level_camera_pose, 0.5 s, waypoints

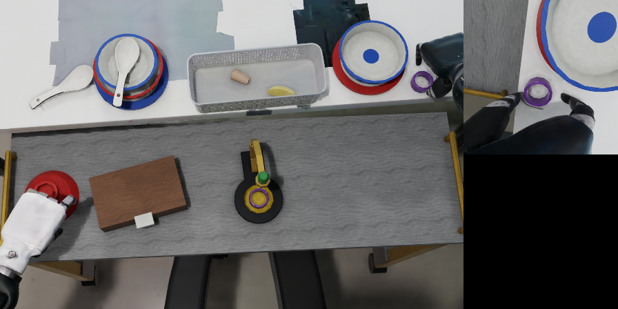R 356 983 438, 0 100 -1, -25 1 97, 53, tips -3 82 170, -4 155 178, -13 98 123, -34 102 116, -48 104 110. L -311 1045 182, 3 98 21, 51 -20 84, 61, tips 1 109 135, 1 193 136, 10 127 91, 27 127 89, 49 130 87. Camera 1004, 0 96 28, 100 0 0
R589746360500600499475501597053t500500500i500500500m500500500r500500500l500500500 L422761295503598521551480584061t500500500i500500500m500500500r500500500l500500500

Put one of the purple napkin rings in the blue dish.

R589746360501600500475500597059 L453763286514583554525444579048t501504499i500494501
